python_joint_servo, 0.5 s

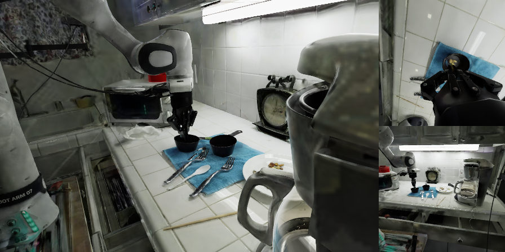R joints 7 3 -14 -133 -2 134 69, 500 -68 60, -4 -3 -100, 96 29 -4, 9. Camera 162 -696 374, 47 81 -36, 85 -52 -7
arm.servo_j([0.126, 0.053, -0.253, -2.319, -0.043, 2.336, 1.200])
arm.gripper.move(0.009)

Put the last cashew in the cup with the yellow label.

arm.servo_j([0.123, 0.087, -0.250, -2.358, 0.014, 2.446, 1.159])
arm.gripper.move(0.000)
